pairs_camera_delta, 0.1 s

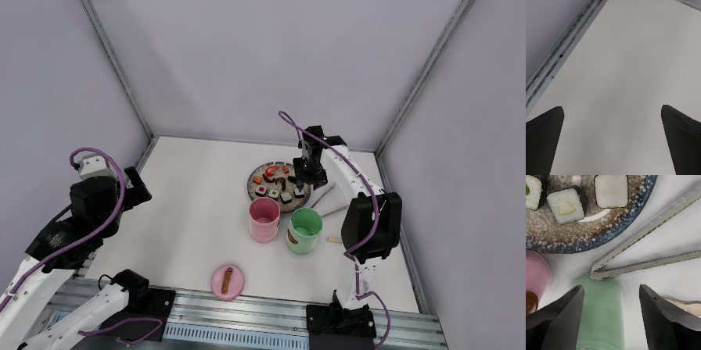R 161 42 840, -4 35 94, 99 -10 8, 51. L -385 40 646, -34 -49 80, 93 -33 19, 89. Camera 834, 2 -62 -78

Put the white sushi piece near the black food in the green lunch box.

R: position x=-10 y=-29 z=+67 rotation rx=+5.5 ry=-3.6 rz=-2.0 grip=+1 | L: position x=+0 y=+0 z=+0
